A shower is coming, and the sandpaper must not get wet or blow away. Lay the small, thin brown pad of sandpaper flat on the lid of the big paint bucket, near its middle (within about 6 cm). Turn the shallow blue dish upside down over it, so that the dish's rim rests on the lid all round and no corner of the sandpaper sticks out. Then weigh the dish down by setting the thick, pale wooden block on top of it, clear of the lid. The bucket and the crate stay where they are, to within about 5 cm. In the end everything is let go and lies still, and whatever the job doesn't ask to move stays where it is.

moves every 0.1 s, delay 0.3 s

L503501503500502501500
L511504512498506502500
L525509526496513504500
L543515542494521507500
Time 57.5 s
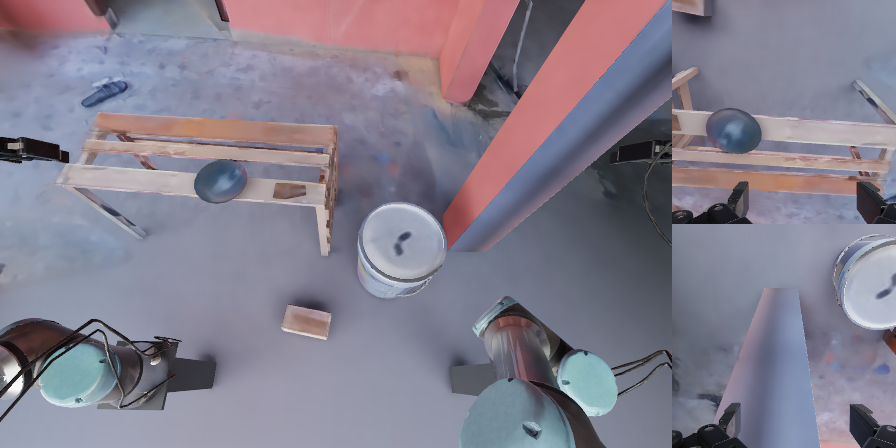C564 R642620341503587550400503502088 L361624343501589547400502500087

L562523557491529510500
L582534570489537512500
L601548578488544514500
L584541562490536511500
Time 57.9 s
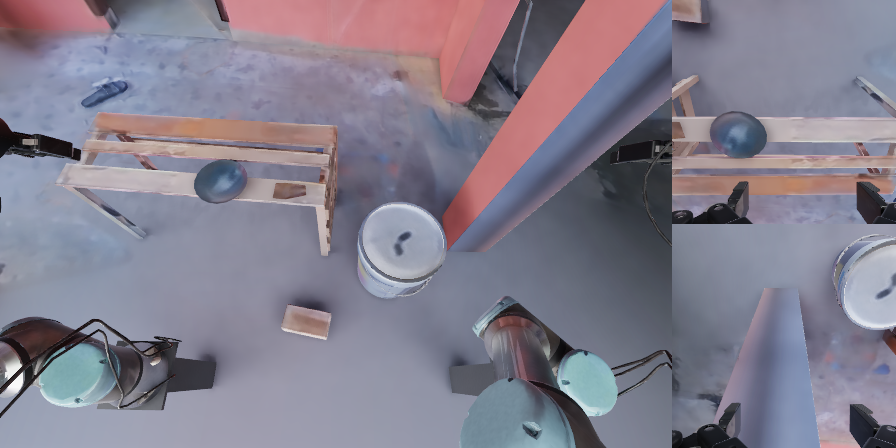C564 R642620341503587550400503502088 L366626348502590544400498509087

L596552562490540511500
L609565561489544512500
L589555547491536509500
L604570547490541510500
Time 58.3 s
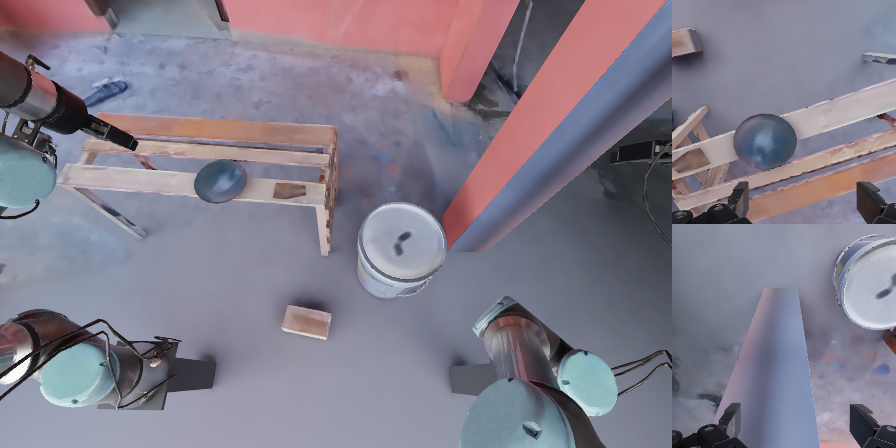C564 R642620341503587550400503502088 L386636365505594534409491540087

L615584542489545510500
L593569532491536508500
L604583527490540509500
L608593520489542509500
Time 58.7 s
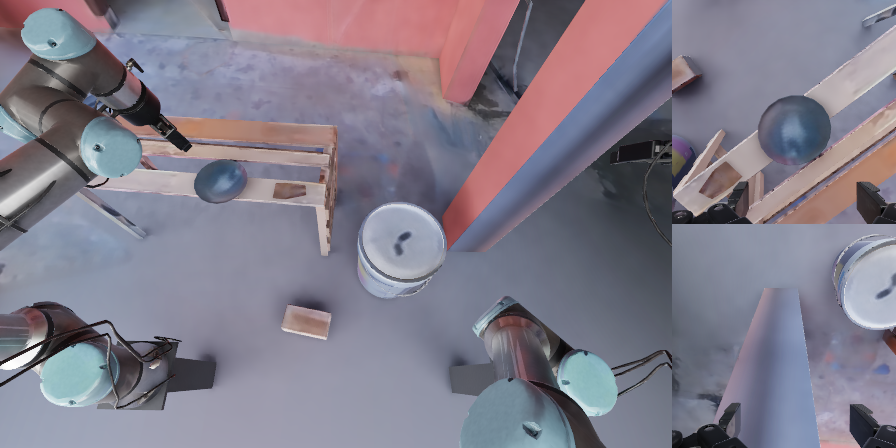C564 R642620341503587550400503502088 L409650378506597524428488568087

L586576514492533507500
L589585508491535507500
L586587502491535506500
L583589497491534506500
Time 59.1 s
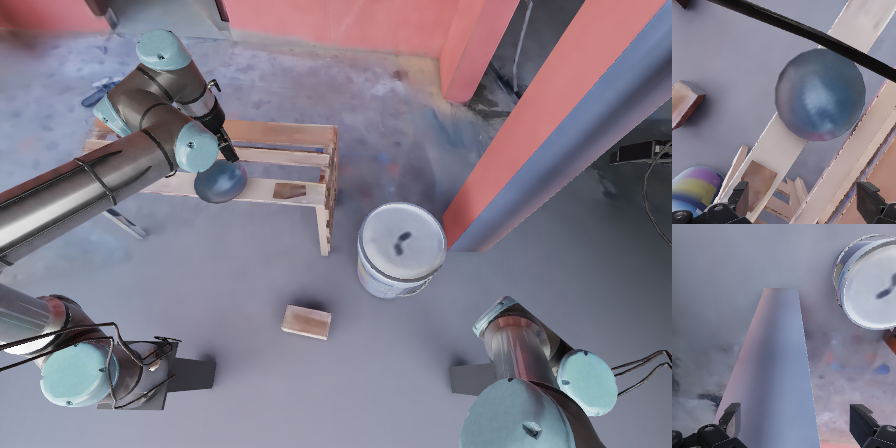C564 R642620341503587550400503502088 L434669385505599513455491589087

L574582494492531505500
L557565493494524504500
L538543495496516502500
L523526497498509501500
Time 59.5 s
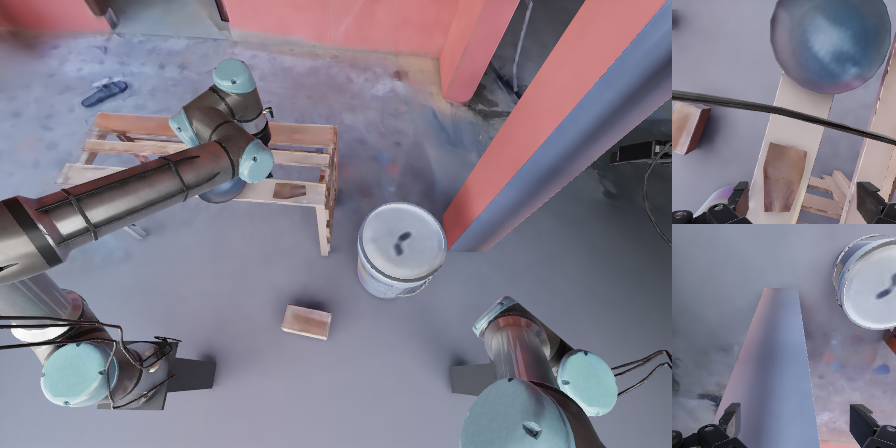C564 R642620341503587550400503502088 L454690386502600505483496598087

L513513498499505500500
L507506499
L504503500
L502501500
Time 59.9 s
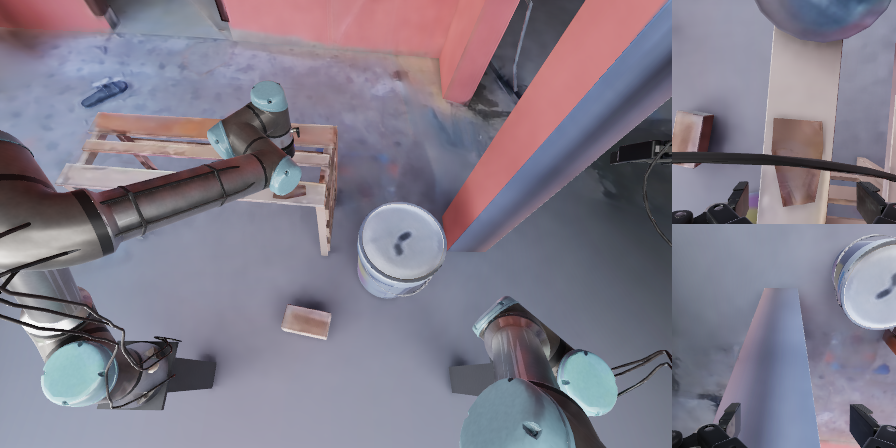C564 R642620341503587550400503502088 L465702385500600500498500600087

hold
hold
hold
hold
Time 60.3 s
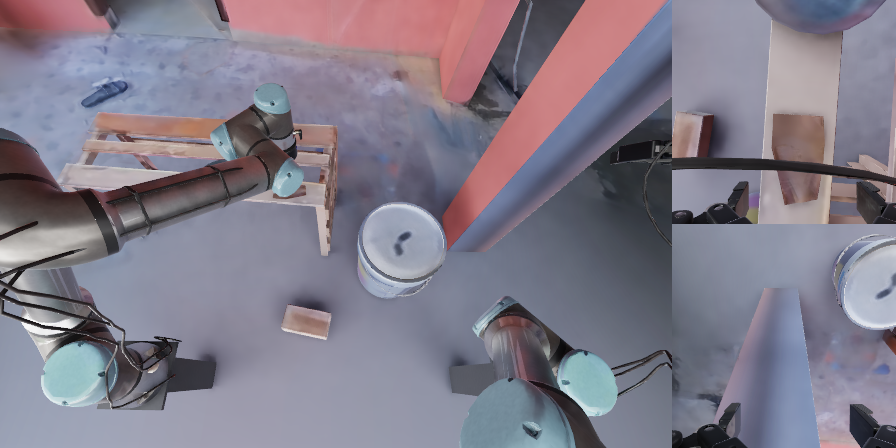C564 R642620341503587550400503502088 L466703385500600500500500600087

hold
L497505500
L494510500
L494511500
L491515500500499501494
L490518501500499501494
L491515501500499501494
L490516501500499500490
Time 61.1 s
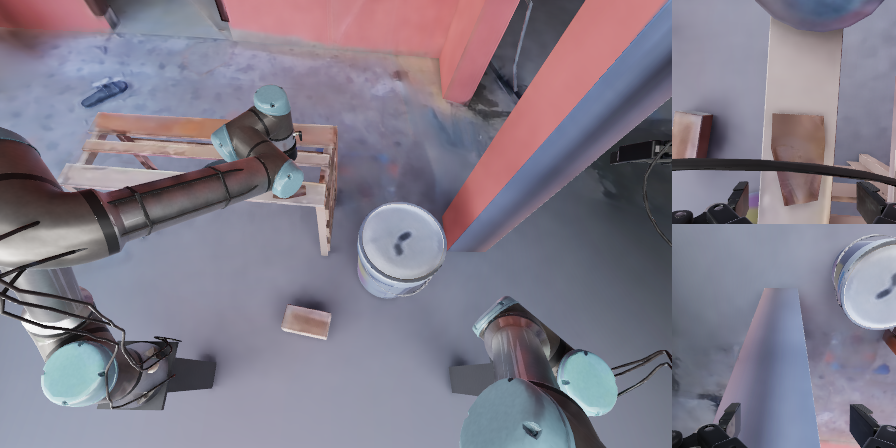C564 R642620341503587550400503502088 L466705385500600500500500600087

L490517500
L490515500
L491516500499500500493
L492515500
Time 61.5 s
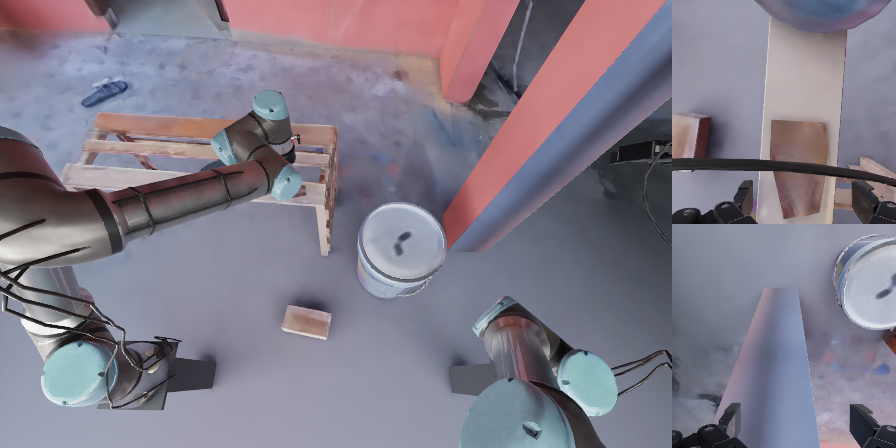C564 R642620341503587550400503502088 L464708385500600500500500600081

L492515500
L493513500
L494512500
L495512500
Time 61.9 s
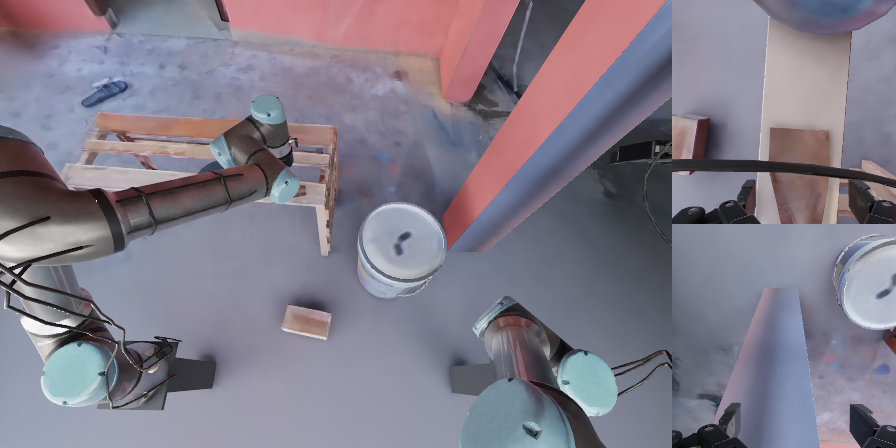C564 R642620341503587550400503502088 L462712385500600500500500600076

L496512500
L496512500
L496511500
L496510500
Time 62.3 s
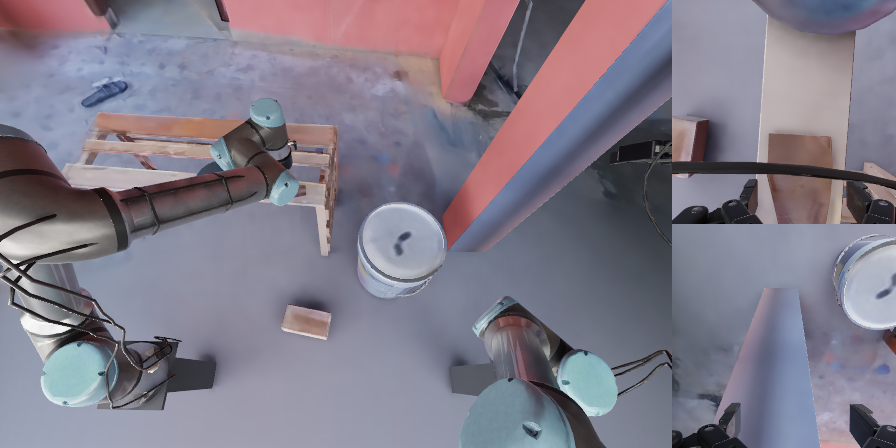C564 R642620341503587550400503502088 L461714385500600500500500600074

L497509500
L497508500
L497508500
L497507500
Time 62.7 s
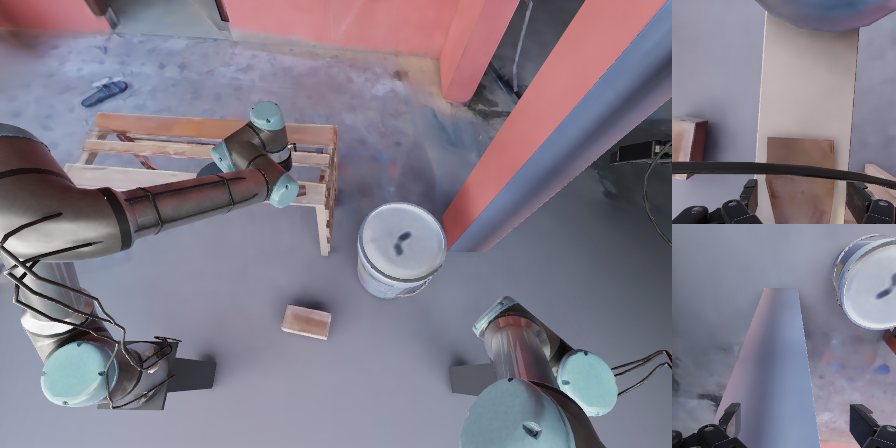C564 R642620341503587550400503502088 L461717385500600500500500600074

L497507500
L498506500
L498506500
L498506499
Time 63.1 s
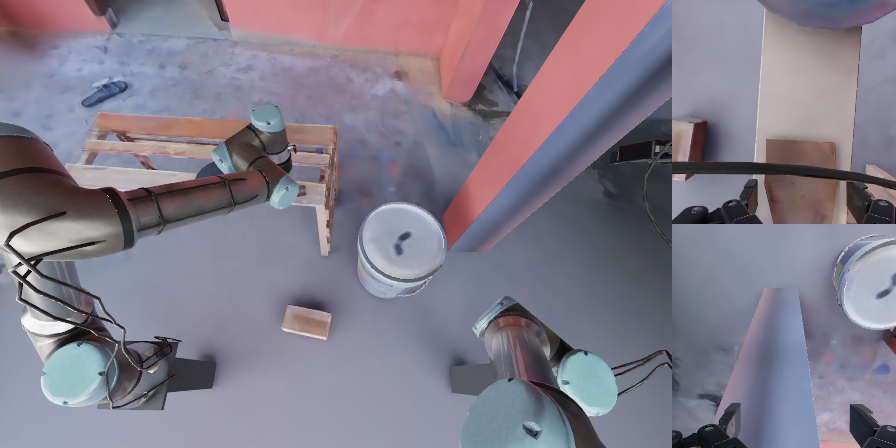C564 R642620341503587550400503502088 L461718385500600500500500600074

L498505499
L498505499
L498505499
L498504500
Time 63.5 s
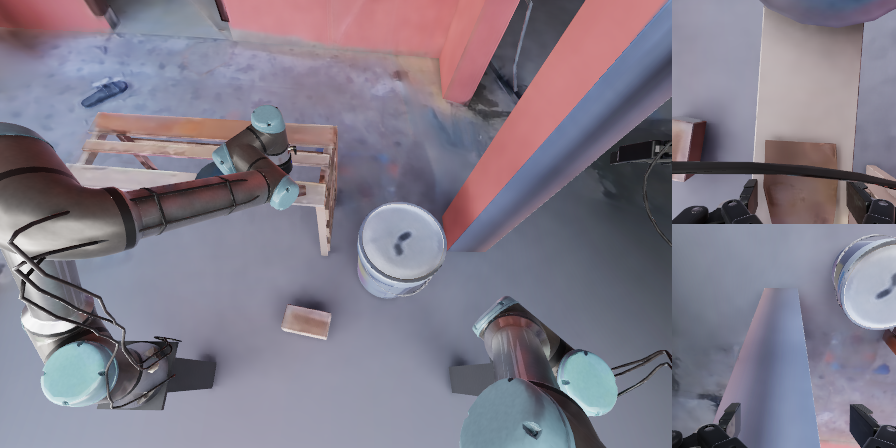C564 R642620341503587550400503502088 L461720385500600500500500600074

L498505500
L498505500
L498504500
L498504500
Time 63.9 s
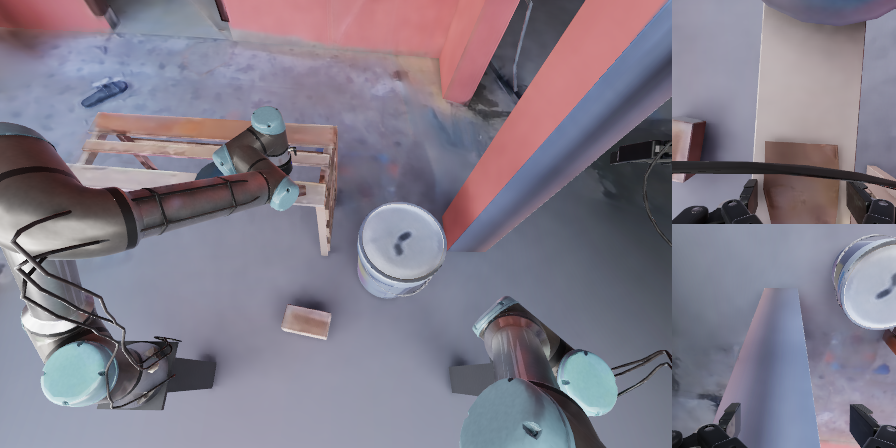C564 R642620341503587550400503502088 L461720385500600500500500600074

L498504499
L498504499
L498503499
L498502500
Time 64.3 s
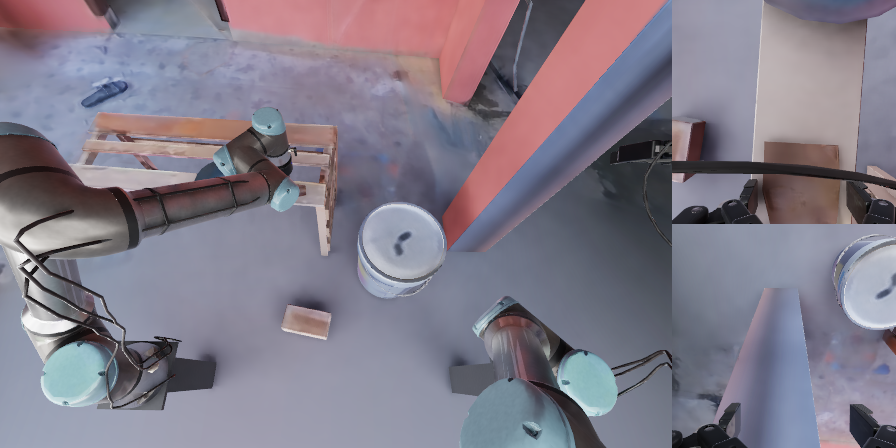C564 R642620341503587550400503502088 L461721385500600500500500600074

L498501500
hold
hold
L499499500
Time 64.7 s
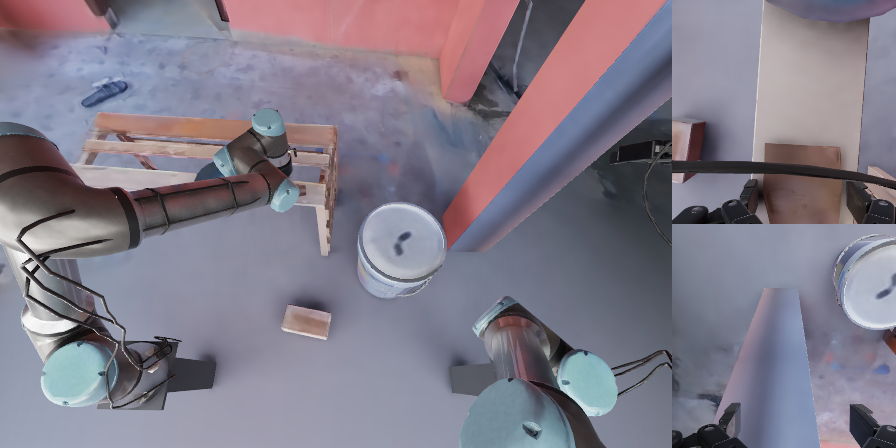C564 R642620341503587550400503502088 L460722385500600500500500600074

L499498500
L499498500
L499498500
L499498500500500501493
L499498500500500500493
L499498500501500500488
L500497500501500500488
L500498499500500500487
L500498499500500500488
L500499500500500501460
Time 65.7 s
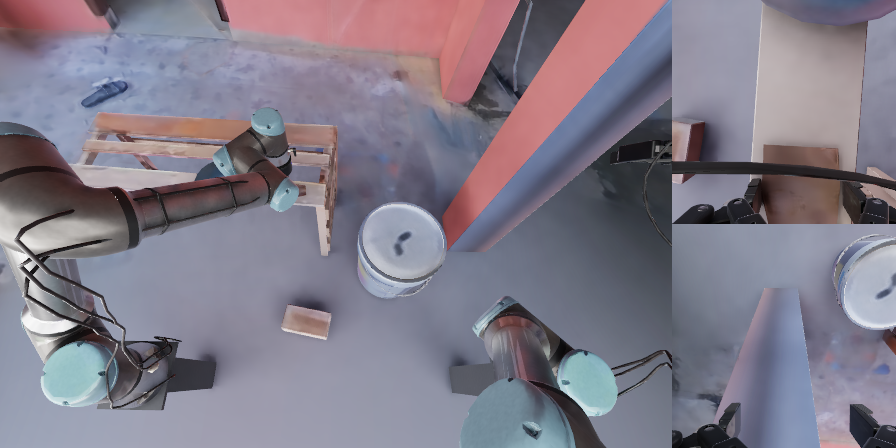C564 R642620341503587550400503502088 L460721385500600500500500600068

L500496499500500501460
L500496499500500501460
L500496499
L501497500
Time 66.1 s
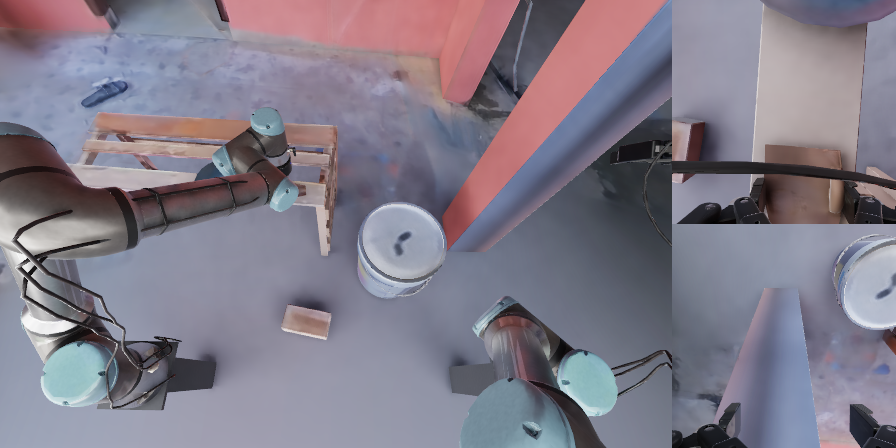C564 R642620341503587550400503502088 L460721385500600500500500600062

L502497500
L502497501
L502497501
L501497500
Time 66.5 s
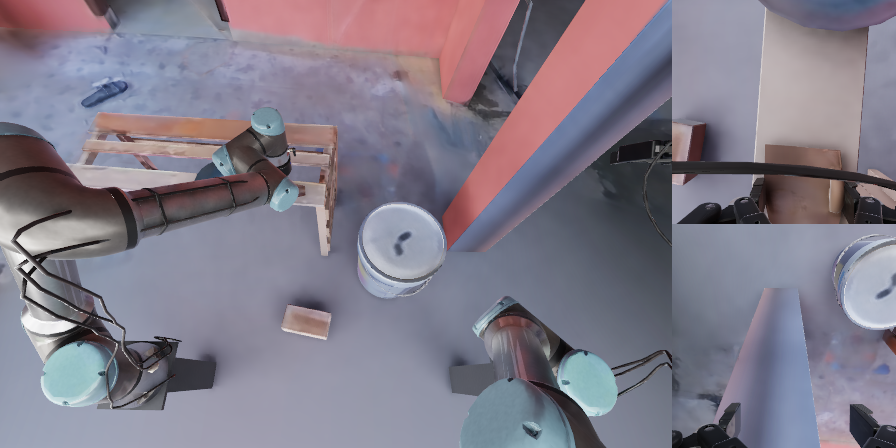C564 R642620341503587550400503502088 L460721385499600500499500600062

L501498500
hold
hold
hold
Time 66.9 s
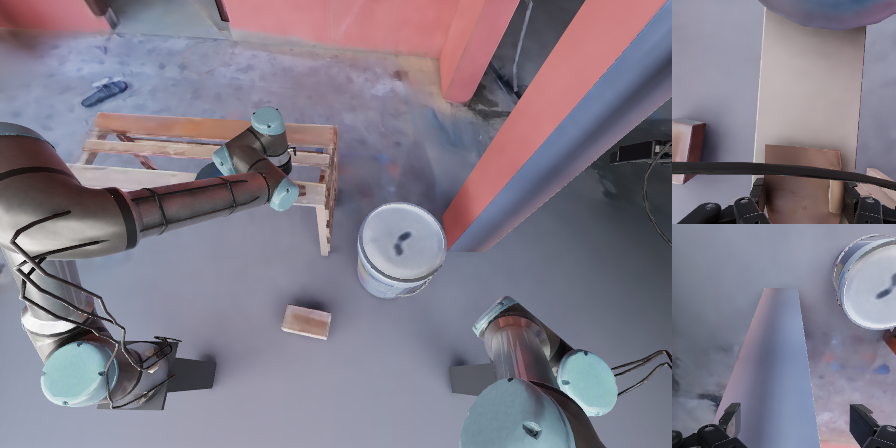C564 R642620341503587550400503502088 L460720385499600500500500600062

hold
L513486498500498500490
L541452491500494500490
L567418482500491500490
L572408477500490500490
L557425480500492500490
L537449485500495500490
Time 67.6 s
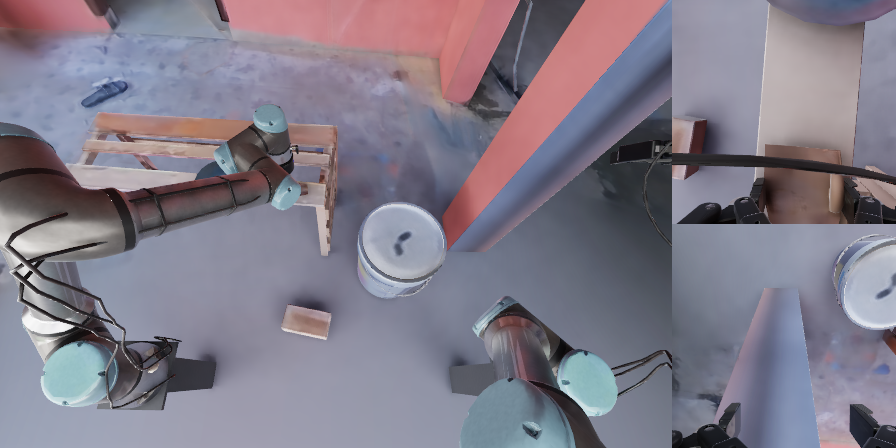C564 R642620341503587550400503502088 L464716385499600500498500600062

L520471491
L509486495
L504493497
L502497499
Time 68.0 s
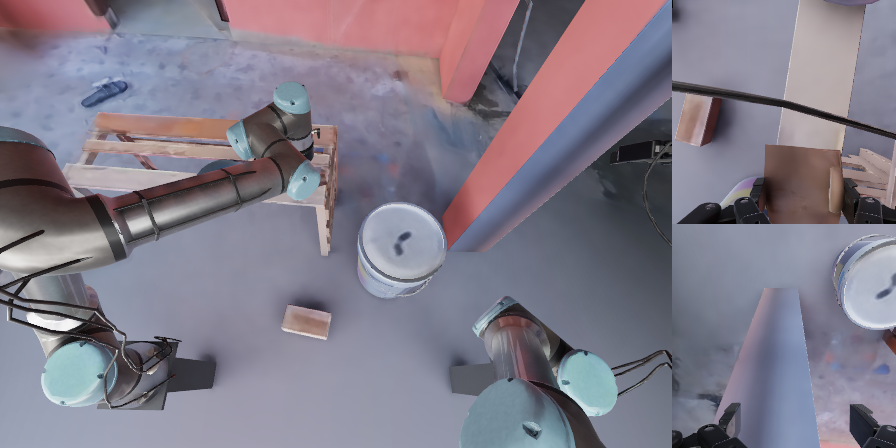C564 R642620341503587550400503502088 L478698380499600500491500600062

hold
hold
hold
hold
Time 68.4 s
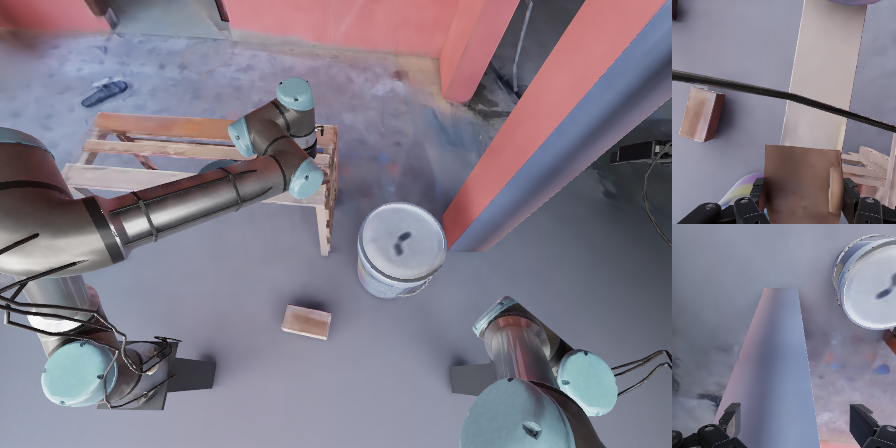C564 R642620341503587550400503502088 L480695379499600500490500600062

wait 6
L508505500
L535513499500499500490
L573527496500498500490
L616544489500497499490
L602539489
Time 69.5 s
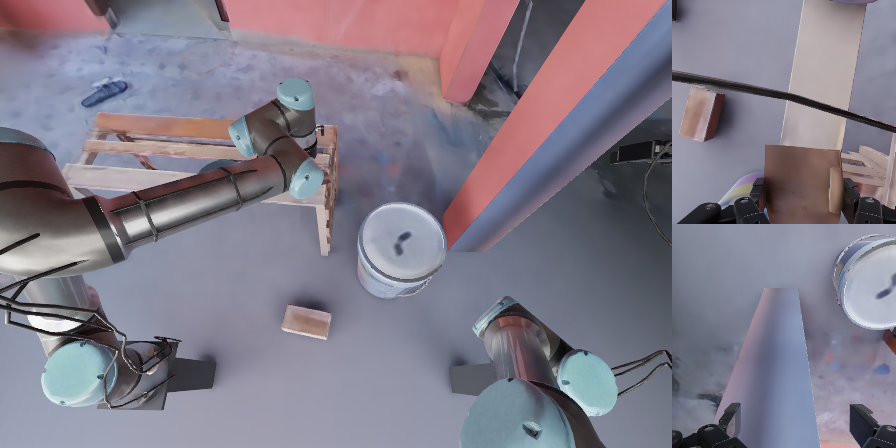C564 R642620341503587550400503502088 L480695379499600500490500600062

L626554478500497499490
L595542480
L616558467500497500490
L588545472
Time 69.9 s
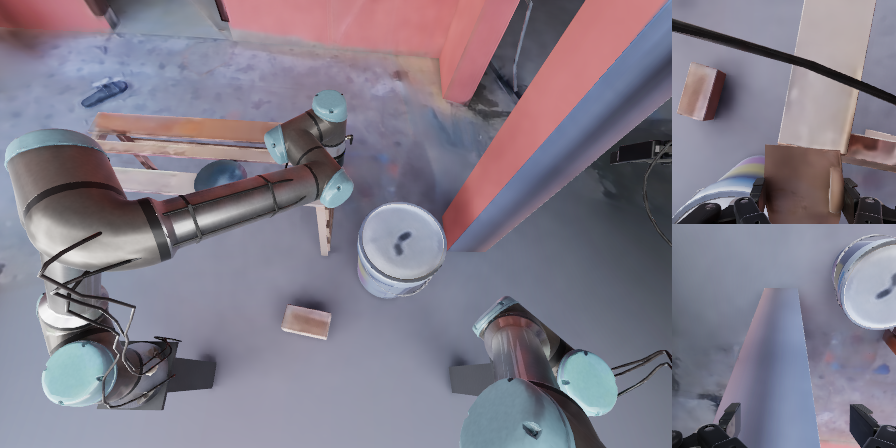C564 R642620341503587550400503502088 L501704378500600500488500599062

L605560459
L611569448500498500490
L589557455
L584558452500498500490
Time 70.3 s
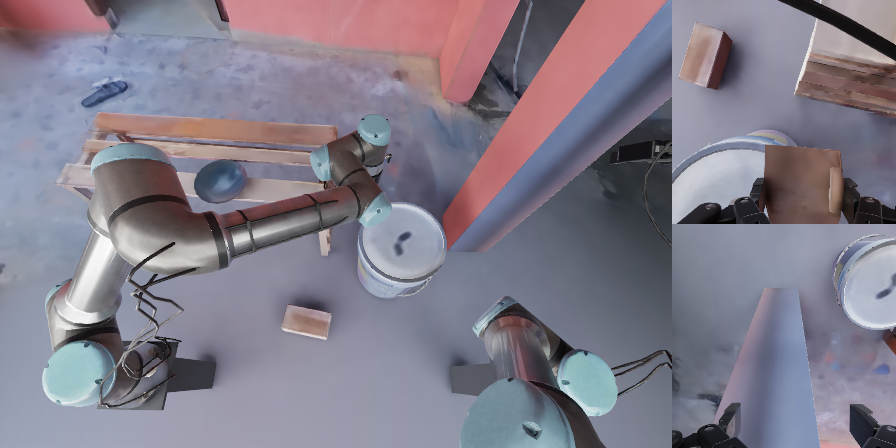C564 R642620341503587550400503502088 L526716372500600500486500599062

L564546459
L545533470
L529520480
L516511488
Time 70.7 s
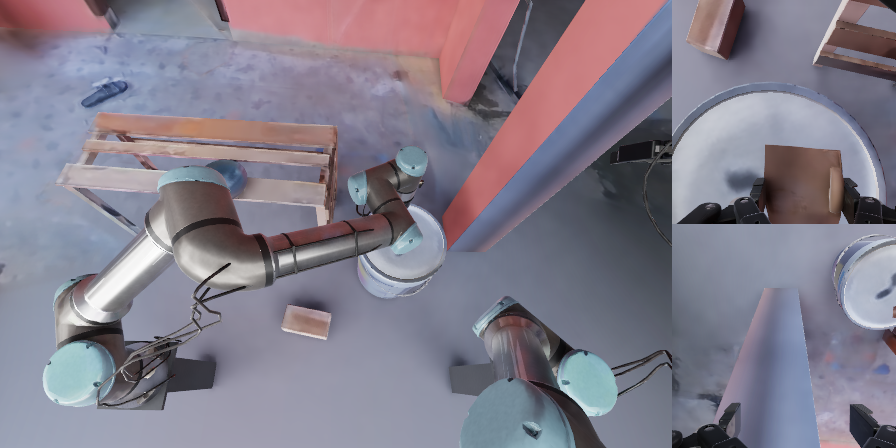C564 R642620341503587550400503502088 L548730362500600500484500599062

L509504493
L505501496
L503500497
L502499498
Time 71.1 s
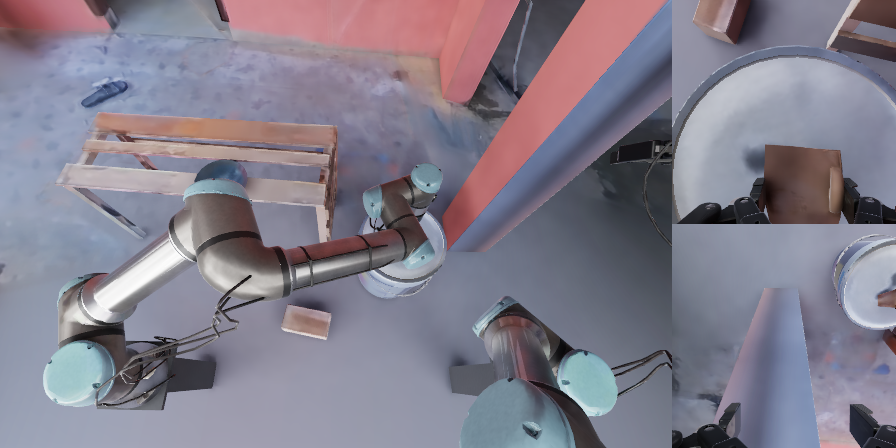C564 R642620341503587550400503502088 L557737356500600500484500599062

hold
hold
hold
hold
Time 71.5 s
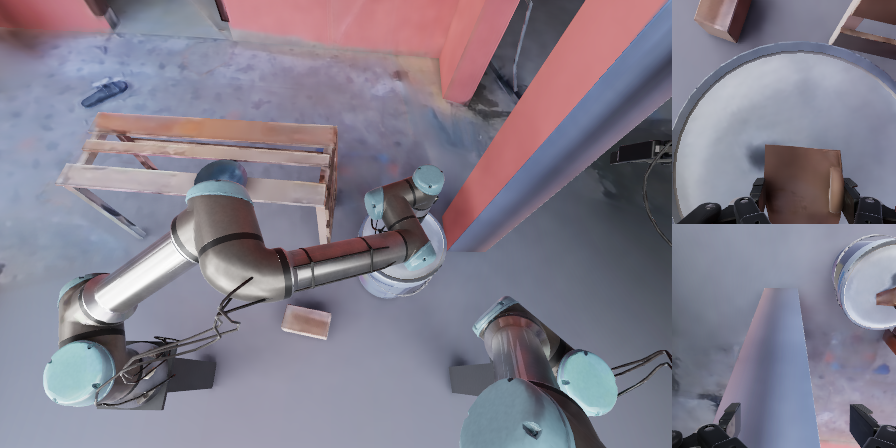C564 R642620341503587550400503502088 L558737356500600500484500599062

hold
L499506501
L498512502
L498512502
L497517502
L496518502
L496518502
L497518502
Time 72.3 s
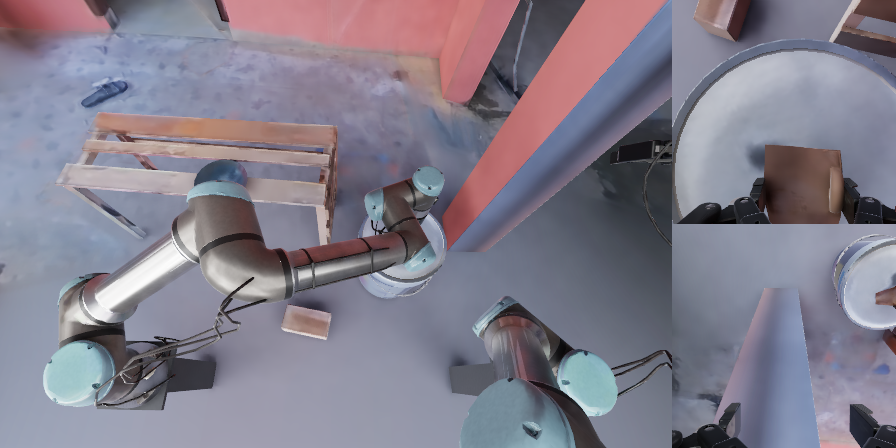C564 R642620341503587550400503502088 L558739355500600500484500599062

L497518502
L497517502
L497516502
L497515502
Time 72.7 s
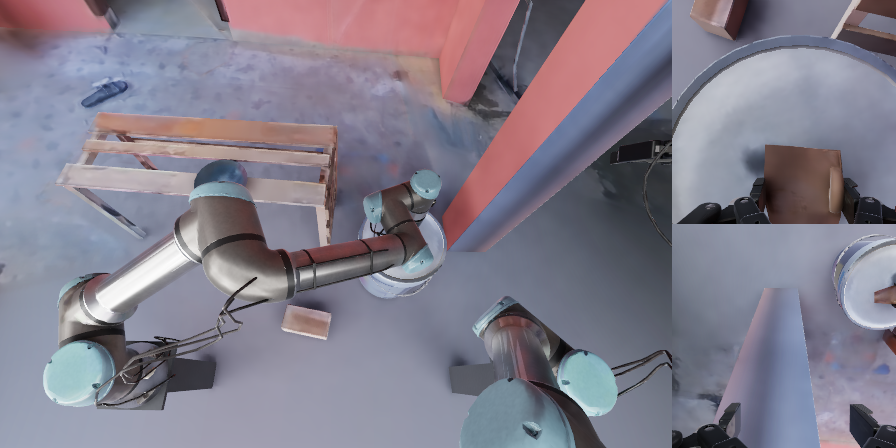C564 R642620341503587550400503502088 L557742356500600500484500599062

L498514502
L498513502
L498512501
L498511501
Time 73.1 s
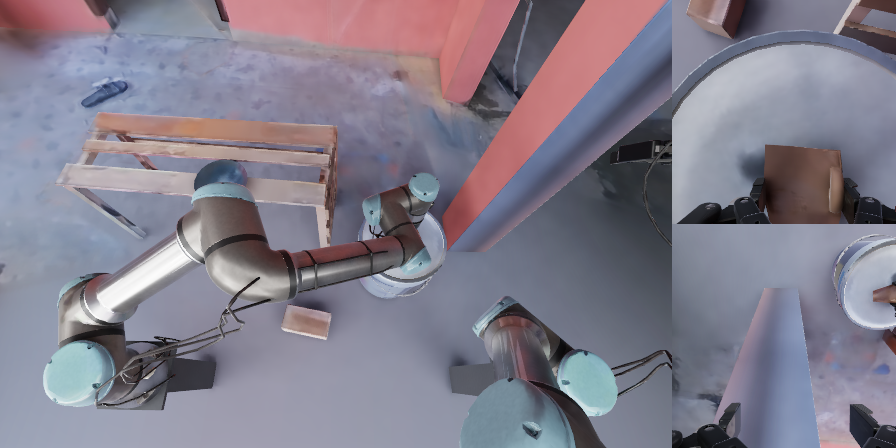C564 R642620341503587550400503502088 L557746356500600500484500599062

L498510501
L498508501
L498506501500500500517
L499504501500500500517
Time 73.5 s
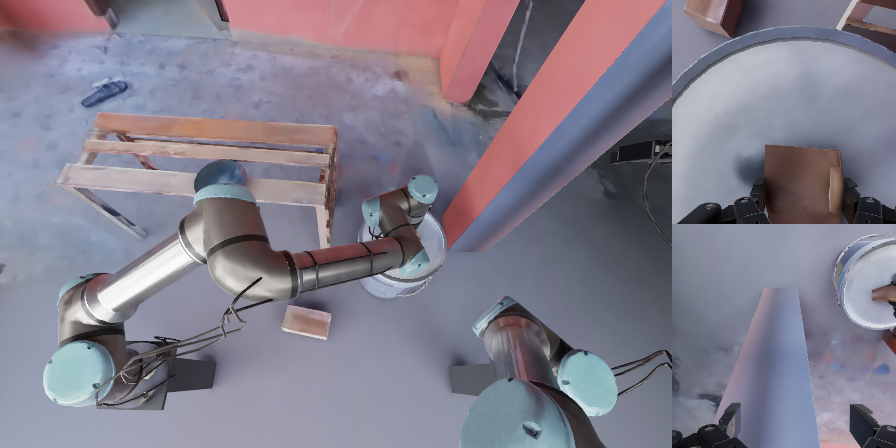C564 R642620341503587550400503502088 L557748356500600500484500599062

L499503501500500500517
L499503501500500500517
L498502501500500500514
L498502501
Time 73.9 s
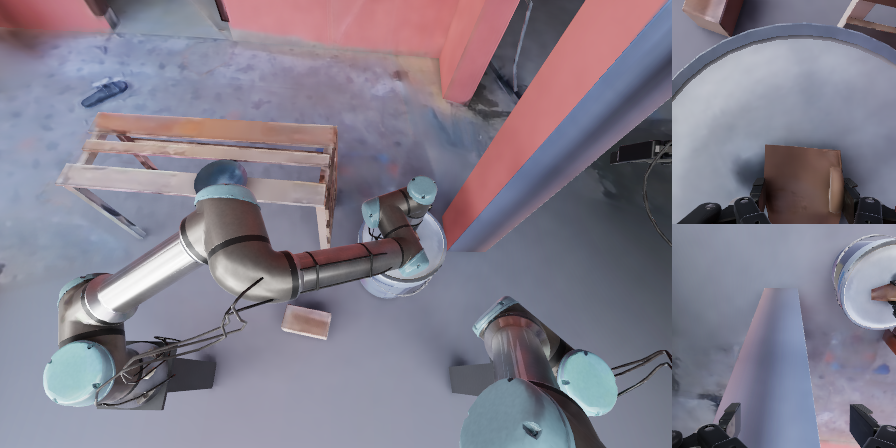C564 R642620341503587550400503502088 L557749356500600500484500599063

L498502501
L499501501
hold
hold
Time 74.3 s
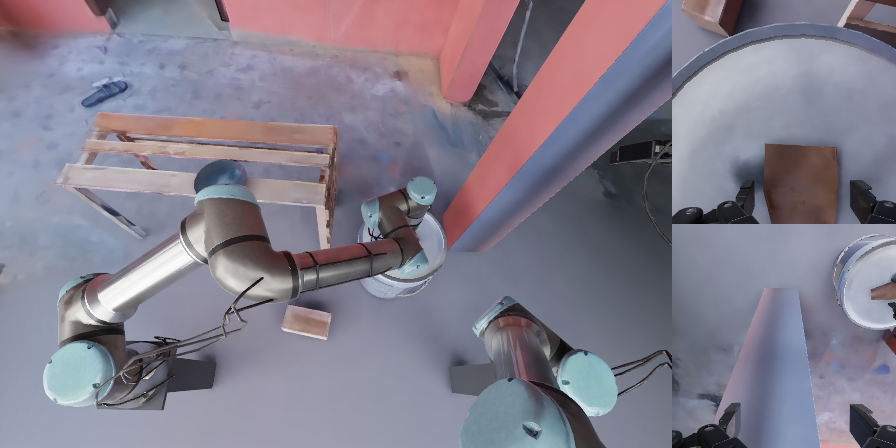C564 R642620341503587550400503502088 L557750356500600500484500599079

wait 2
L501493500
L501487500
L501485500
L501486500
L502488500
L501492500
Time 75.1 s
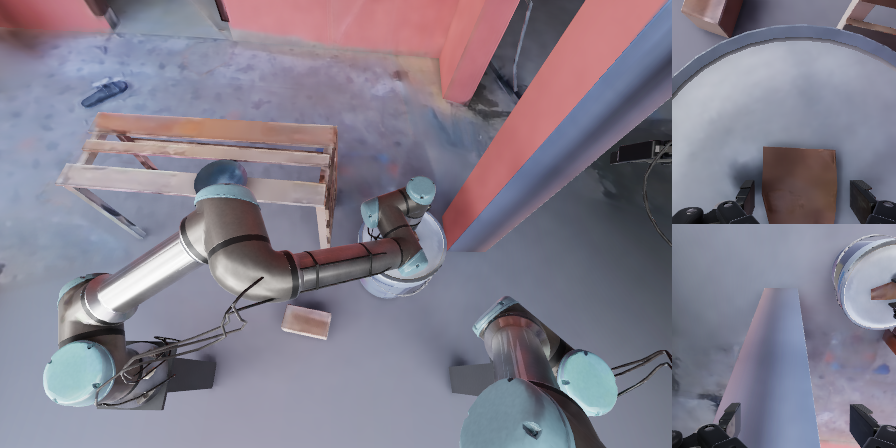C564 R642620341503587550400503502088 L556750356500600500484500599079

L501494500
L501495500
L501496500
L501497500
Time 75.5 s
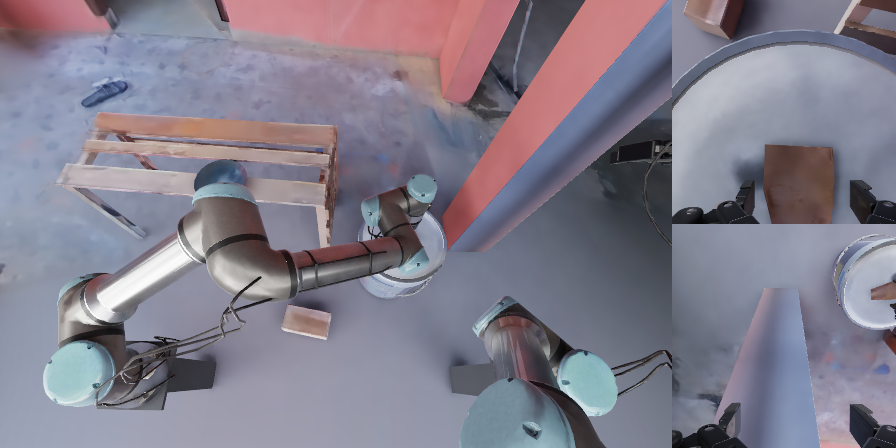C564 R642620341503587550400503502088 L556748356500600500484500599079

L501498500
hold
hold
hold
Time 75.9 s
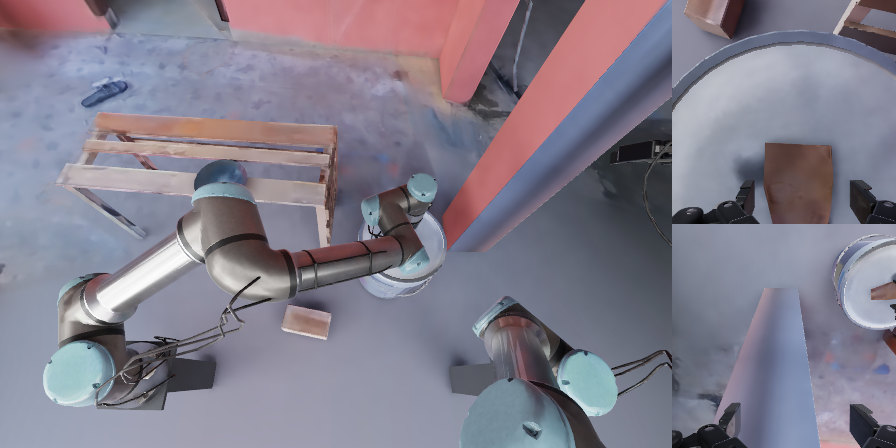C564 R642620341503587550400503502088 L556747356500600500484500599079

L493495502501497501500
L473482509504492505500
L441463517508484510500
L405444524512477516500
L373427529517471520500
L393440523514476517500
L379435521516474517500
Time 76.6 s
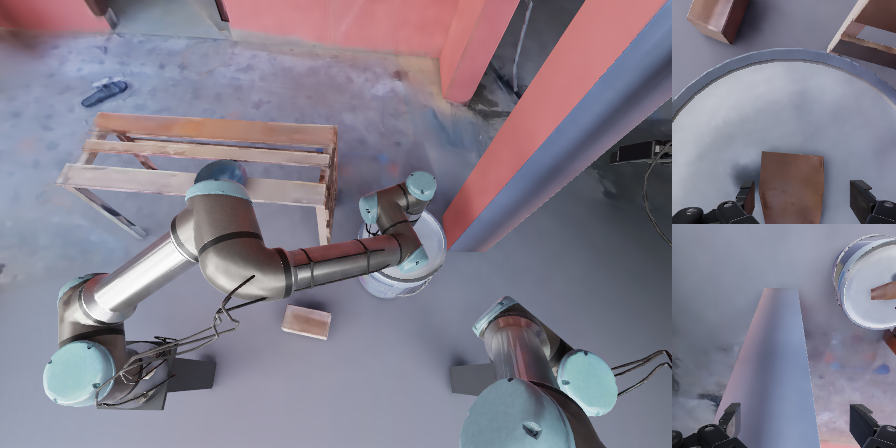C564 R642620341503587550400503502088 L551742358496600503478497598079

L411454514512482512500
L400450513514481513500
L400451511514482512500
L411458508513484511500
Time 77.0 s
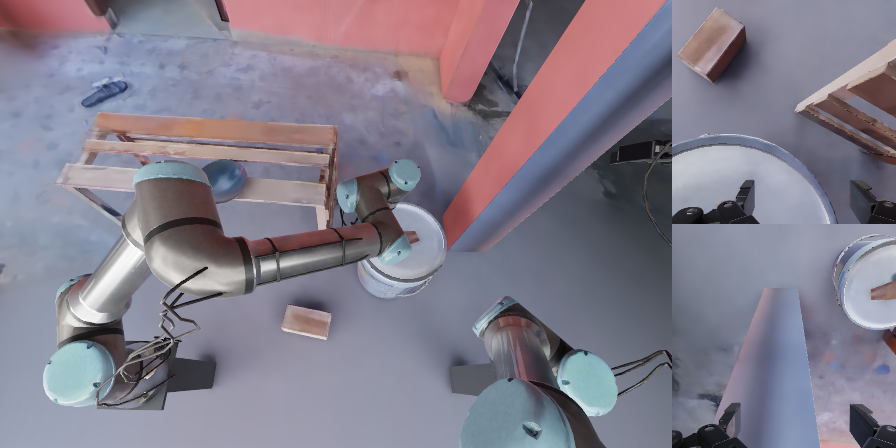C564 R642620341503587550400503502088 L524726364480597512459480589079

L434470506510488508500
L458482503506493505500
L477491502503496503500
L488496501
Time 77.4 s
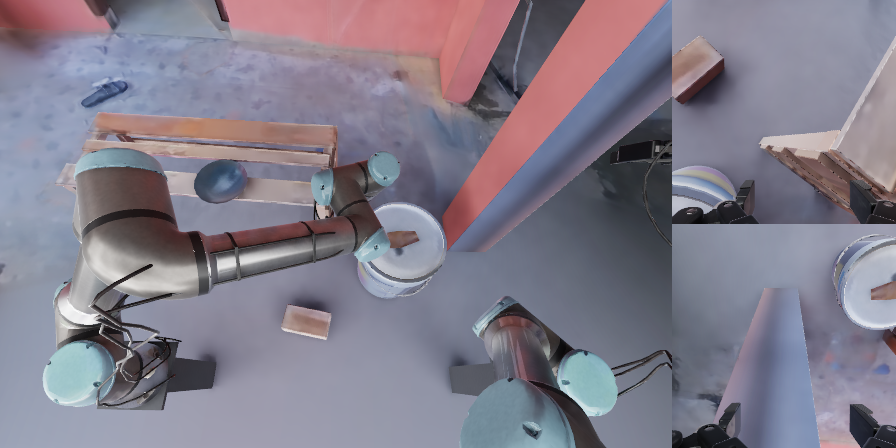C564 R642620341503587550400503502088 L502715366468593519449467580079

L493499501
L496500500
L497501500
hold
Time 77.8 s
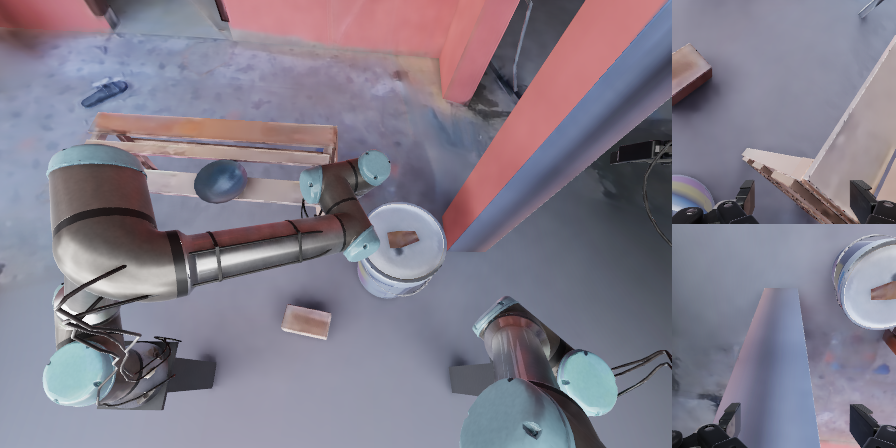C564 R642620341503587550400503502088 L495711367465591521447462576079

hold
hold
L487498504503498501500
L451492514509492505500
